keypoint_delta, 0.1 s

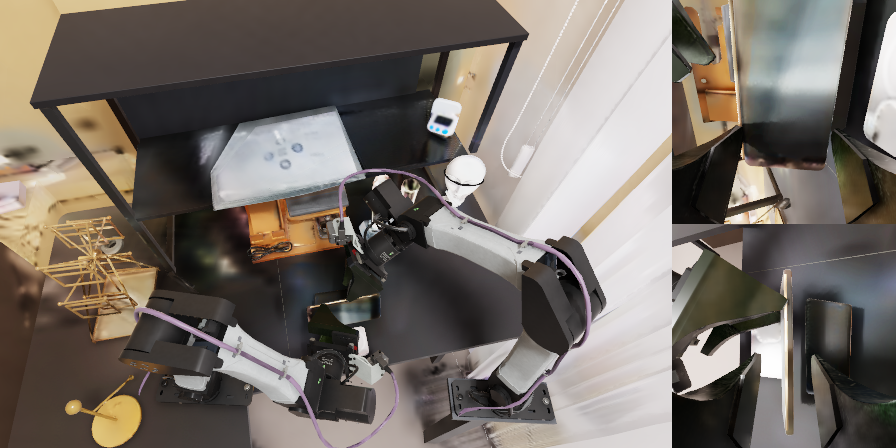R 24 727 342, -76 55 -34, -18 33 93, 41. L -21 792 292, 27 32 91, 6 94 -34, 72. Camera 874, 0 82 57, 100 0 0

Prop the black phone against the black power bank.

R499500501499503505501499498 L497497501495455518500529487
